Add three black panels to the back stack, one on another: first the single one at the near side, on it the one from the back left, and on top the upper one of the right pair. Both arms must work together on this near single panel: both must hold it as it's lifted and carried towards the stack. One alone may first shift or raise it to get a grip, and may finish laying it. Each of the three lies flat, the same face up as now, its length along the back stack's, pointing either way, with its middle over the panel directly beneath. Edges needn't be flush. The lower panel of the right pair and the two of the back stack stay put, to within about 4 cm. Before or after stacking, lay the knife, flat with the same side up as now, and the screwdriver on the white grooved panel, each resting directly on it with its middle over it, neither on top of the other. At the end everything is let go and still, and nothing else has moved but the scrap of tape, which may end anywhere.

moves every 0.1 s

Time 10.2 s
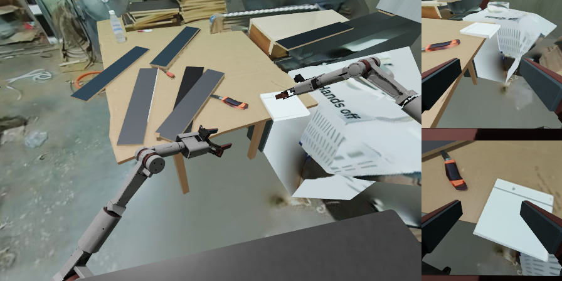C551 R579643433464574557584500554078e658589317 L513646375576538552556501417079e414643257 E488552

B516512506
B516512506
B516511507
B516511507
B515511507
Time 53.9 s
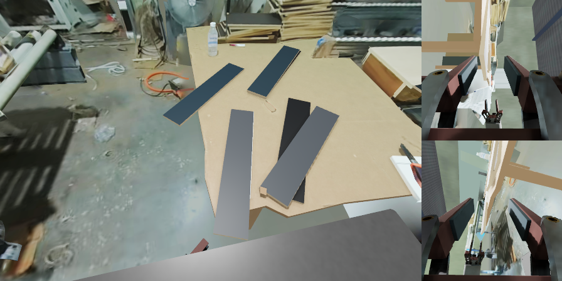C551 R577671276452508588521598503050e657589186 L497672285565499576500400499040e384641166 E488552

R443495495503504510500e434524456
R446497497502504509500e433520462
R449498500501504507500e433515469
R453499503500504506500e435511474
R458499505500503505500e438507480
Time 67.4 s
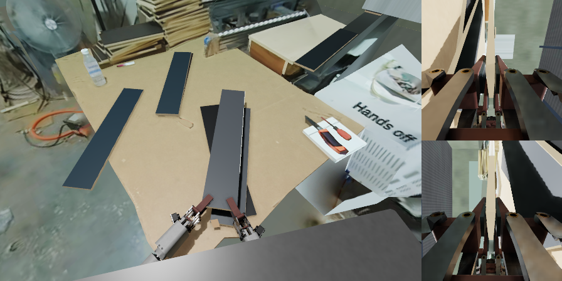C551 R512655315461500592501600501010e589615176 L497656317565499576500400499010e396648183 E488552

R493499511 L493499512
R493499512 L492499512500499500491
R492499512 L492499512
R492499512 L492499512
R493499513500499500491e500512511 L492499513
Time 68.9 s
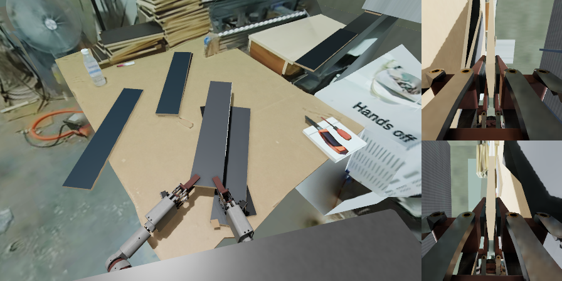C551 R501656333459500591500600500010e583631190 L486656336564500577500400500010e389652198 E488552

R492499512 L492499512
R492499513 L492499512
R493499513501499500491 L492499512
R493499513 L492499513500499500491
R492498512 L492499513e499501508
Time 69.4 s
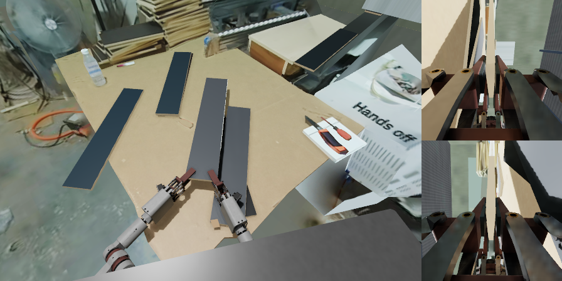C551 R497656339458500591500600501010e581635195 L483656342563500578500400499010e387652203 E488552

R492499512 L492499512
R495499509 L494498509
R495499509 L494498509
R493499511500499499491 L493499511
R492498512e499509514 L492499513500499500491
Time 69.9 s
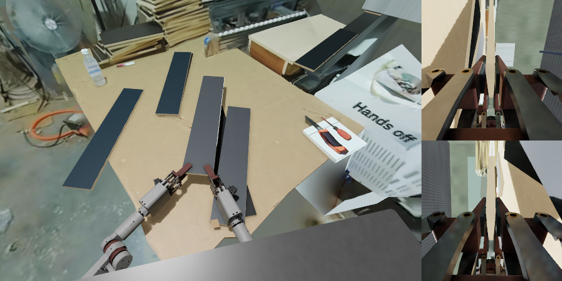C551 R494656345458500591500600500010e578638201 L479656348562500578500400500010e383652208 E488552

R493498512 L492499513e499500508
R493499512 L492499512
R492499512 L492499512
R492499513500499500491 L492499513
R495499509 L494499510
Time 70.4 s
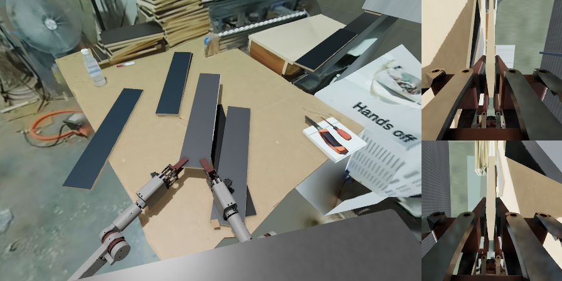C551 R490656351457500590501600500010e576642207 L476657353562500578500400500010e381652213 E488552

R495498509 L494498509500499500491e501500505
R493500511 L493499511e500500506
R492499512 L492499512
R492499512 L492499513
R492499512 L492499513
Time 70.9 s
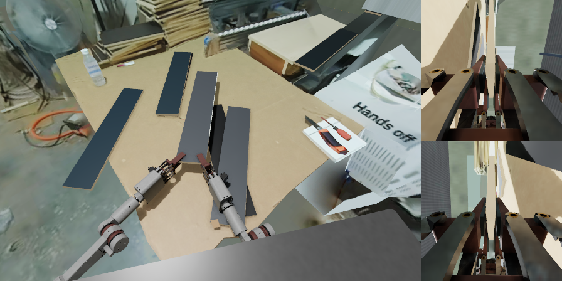C551 R487656357457500590500600500010e574644213 L472657359561500579500400500010e379652219 E488552

R493499513 L492498513500499500491
R493499513500499500491e498506515 L492498513e499499508
R494499509e501505512 L494499509
R494498509 L494499509
R493499510 L493499511
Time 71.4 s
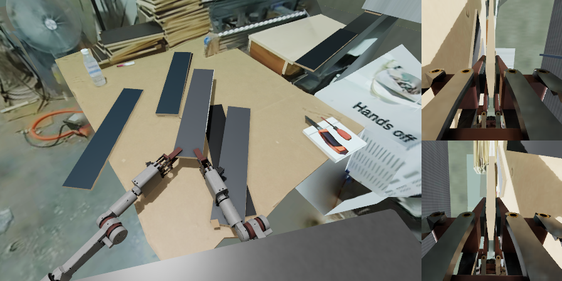C551 R484656362456500590500600500010e572647219 L469657364561500579500400500010e377651223 E488552

R493499512 L492498512
R492499512 L492498512500499500491
R492499512500499500491 L492498513e499499509
R493499513 L492499513
R493498513 L492499513
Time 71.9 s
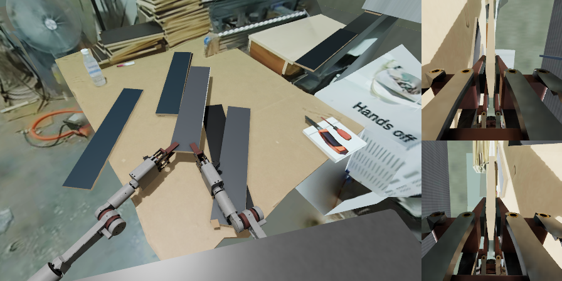C551 R480656370455500589500600500010e569649226 L465657371560500580500400500010e374650229 E488552

R494499508 L494498509
R495499509 L494498509
R494499511 L493499511500499500491
R492499512500499500491 L492498513
R492499512 L492498513
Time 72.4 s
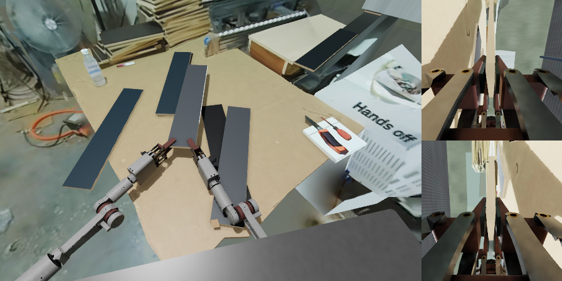C551 R477656375455500589500600500010e566650232 L462657377560501580500400501010e372648234 E488552

R493499513 L492498513
R492499513 L492499513
R492498512 L492499513
R493498512 L492499512500499500491
R493499512 L492498512
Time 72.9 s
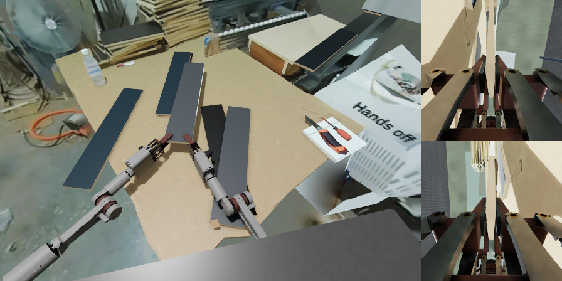C551 R473656381454501589500600499010e563650239 L458657383559501581500400501010e369646240 E488552

R492499512500499500491 L492498513
R492499512 L492498513
R493499513 L491498513
R492499512 L491499513
R492499512 L492498513500499500491
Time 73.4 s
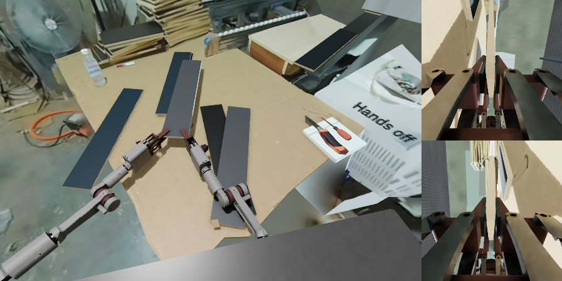C551 R469656388454501589500600499010e561650246 L454657389559501581500400501010e366643246 E488552

R492498512 L492498512
R493499513500499500491 L492498513
R492499512 L492498513
R492498512 L492498513
R492499512 L492499513500499500491
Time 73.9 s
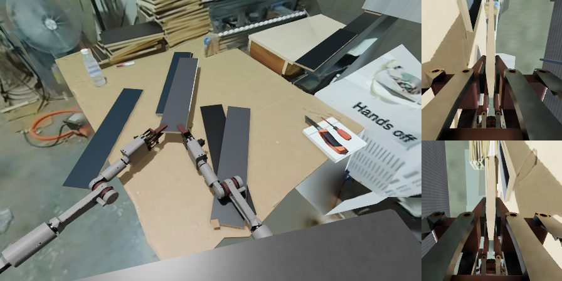C551 R465656394453501588500600499010e558650253 L450657396558501581500400501010e364640252 E488552

R493499513 L492499512
R493499512 L492498512
R493499512500499499491 L492498513
R492500512 L492499513
R492499513 L492499513
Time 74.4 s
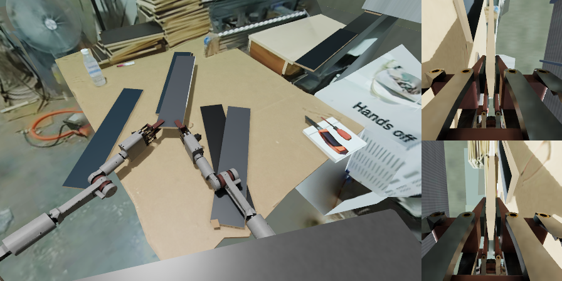C551 R462656400452501588500600499010e556649260 L447657402558501582500400501010e363637257 E488552

R492500513 L492500513499499500491
R494500510 L493499511
R494500509 L493499510e495490512
R493500510500500500491 L493500511e494489513
R493500511 L493499511
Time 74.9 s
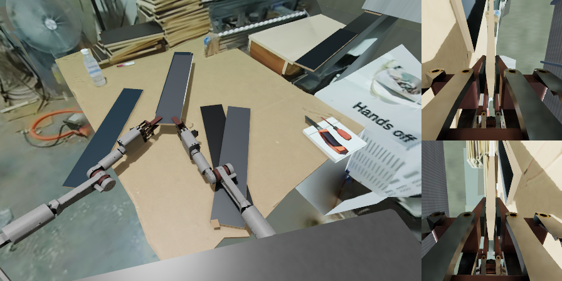C551 R458657406452501588500600498010e552647266 L444658407557502582501400502010e361633263 E488552

R494500510 L493499511
R495500509 L494499510
R495500507 L495499508
R496500506499500500491 L495500507
R496501506 L495501507499500500491
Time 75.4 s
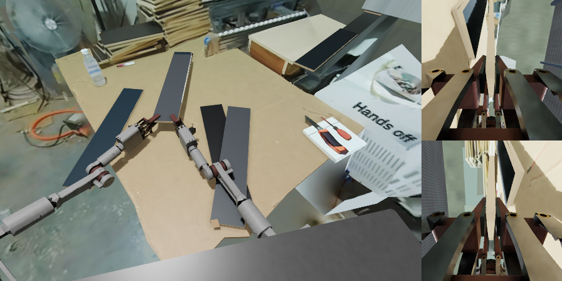C551 R456658410452502588500600498010e550645271 L441658411557502582500400502010e360630268 E488552

R497502505 L496501506
R497502505 L496500506e504501501
R497501505499500499491 L497500505e505502501
R498501504 L496500505
R498501503 L497500504499500500491
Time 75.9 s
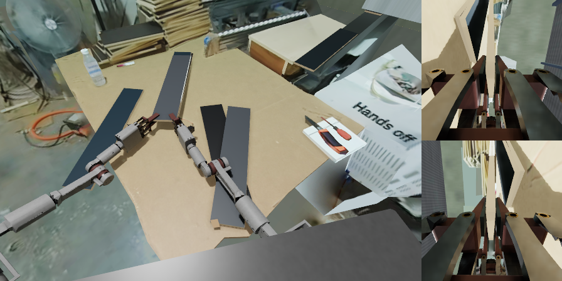C551 R454659413452503588500600496010e548644274 L439659414557503582500400504010e361629270 E488552

R498501503 L497500504
R498501503 L497499504
R498501503e502500506 L498500504e504502500
R498501503499500500491e503500506 L498500504e504502500
R499501502 L498499503
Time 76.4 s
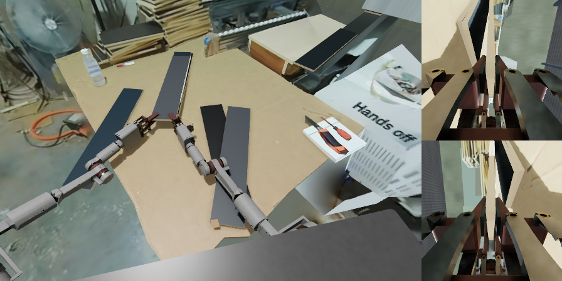C551 R453659414452504588500600496010e548643276 L438660416557504582500400504010e362628271 E488552

R499501501 L498500502
R499502502 L498501502499500501491
R499502502 L498502502
R499502502 L498501503
R499503502499500500491 L498502503
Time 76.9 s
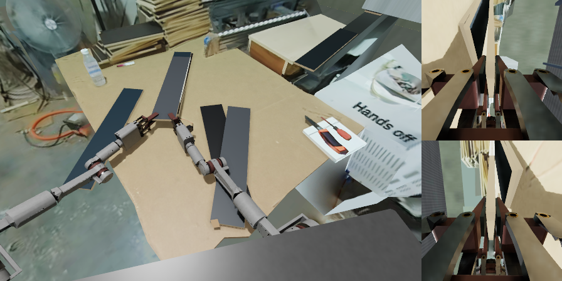C551 R453660415452504588500600495010e548643277 L438661417557505582501400505010e362628272 E488552

R499502502 L498501502e504503499
Le504504498
hold
hold
hold
R500500500499500500514 L499500501499499500514
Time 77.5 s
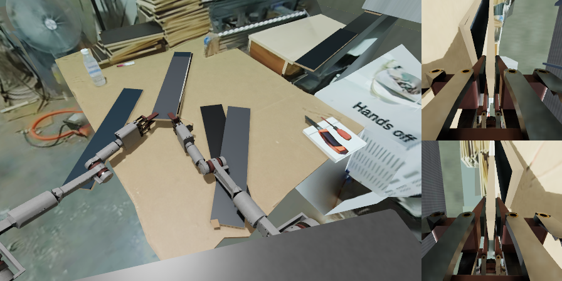C551 R452660416452504588500600495010e548643278 L437661417557505582501400505010e363628272 E488552

R499500500499500500512 L500500501499499500512
R500500500500500500511 L500499500499500499511
hold
hold
hold
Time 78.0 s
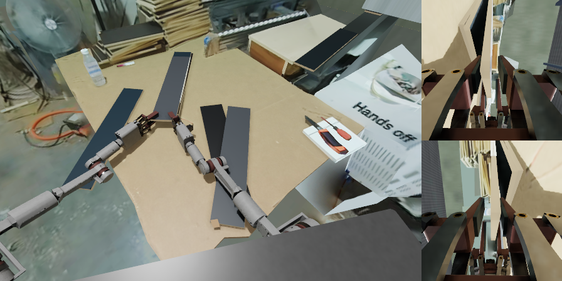C551 R453660416452505588500600495020e547642278 L438661417557505582501400505021e362628272 E488552

hold
R499502501493500496512 L501502502494500504511
R498505503487500492512 L502504504488500509511
R497502504486500491516 L502504503486501511514
R498505503485500491510 L502505503486501511508
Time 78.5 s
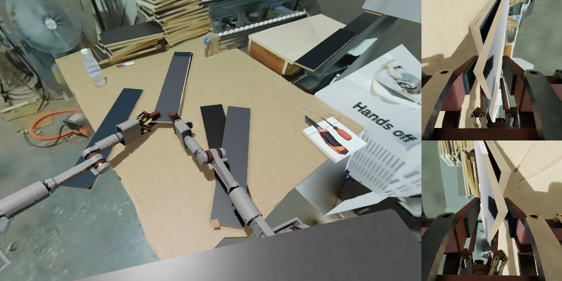C551 R452664417454527584513596476035e541639277 L439664418555527579513404523036e357620277 E488552

R498504504485500492514 L502504504487501511514
R497505505485500491510e489486522 L503504505487501511510
R498503505486500491509 L501504504487501512508
R499501504487499490505 L501501504487501512500
R501498498493499495500e504496518 L501498497492500504500
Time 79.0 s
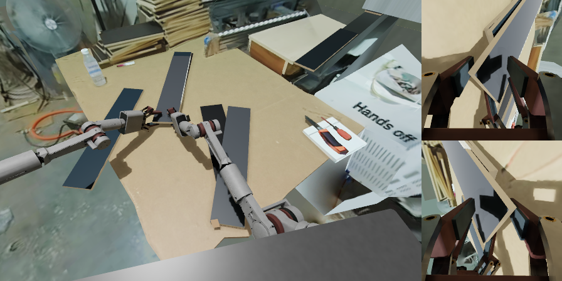C551 R451667418459555573527584452048e534632285 L439667419547555569532416545049e355604289 E488552

R505496493 L496496492e497510490
R509501488 L491501488e496520481
R508501487 L492500488
R507500488e520513501 L492500488
R507501488e524514505 L491501488e496515483
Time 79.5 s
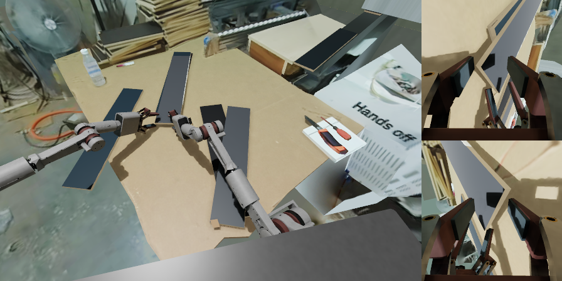C551 R454666412459555573526583451049e539636284 L436666415548555569532416545049e352608285 E488552

R510501489 L491501487e499520481
R508501491 L494501489
R505499491e516507504 L496499491
R505497491e520508508 L494498491e500512487
R506494494500500499496 L494495493e502514487
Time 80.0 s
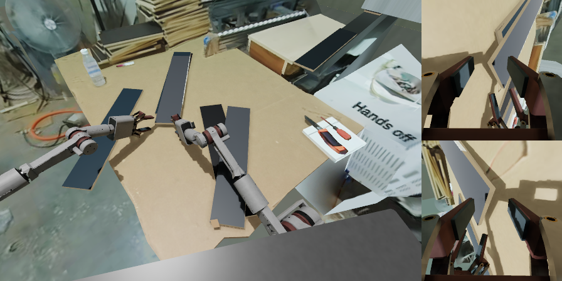C551 R458666406460556573528583451049e548641284 L431666409547555569533417545049e350615277 E488552

R504490495 L495492494
R503488496500500500482e511502510 L498488496500500500487
R502486498501500500484e514502515 L499486497500500500487
R503485500501500499489 L498486498500500500491e500503497
R502485499 L498486498e502504497
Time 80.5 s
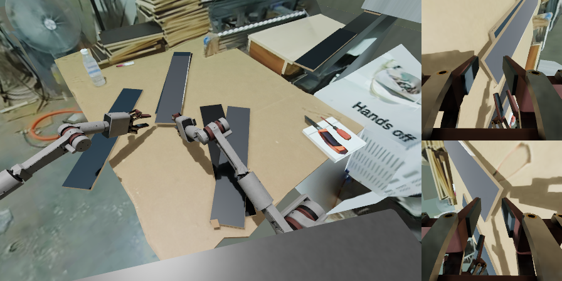C551 R459660405460556573528583451031e551642287 L430659407547555569532417545036e350616274 E488552

R501485498e508499511 L498486498
R501485498e511499514 L499486497
R503488500 L499489498
R501494500 L499494499
hold
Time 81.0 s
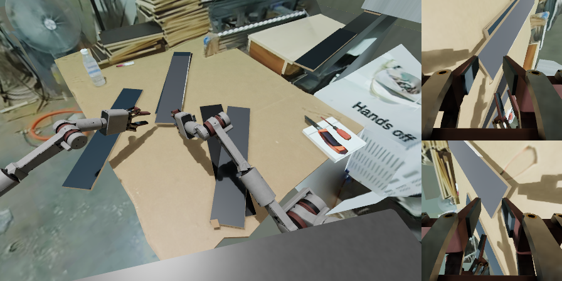C551 R459655404460556573528583451031e553641291 L430654406548555569532417545036e349616274 E488552

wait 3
R500500500e500500499
R500500498501499499500e500502496
R500501495503497498500e501503492
R501501492504495497500e501505487
R502502489504495496500e501506484
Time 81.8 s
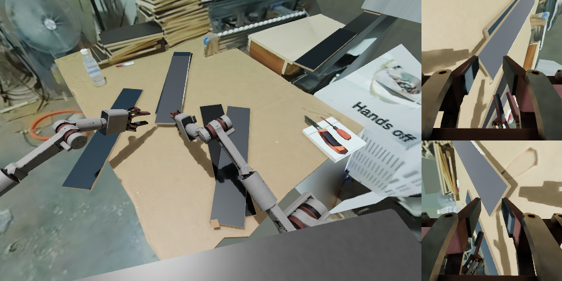C551 R459655402459554573533584456031e554642288 L430654406548555568532417545036e349616274 E488552

R503502488505494495500e500506481
R504503487506493494500e500507477
R506503486507493493500e501507474
R508503485508493492500e501507472
R511502485508493492500e501507469
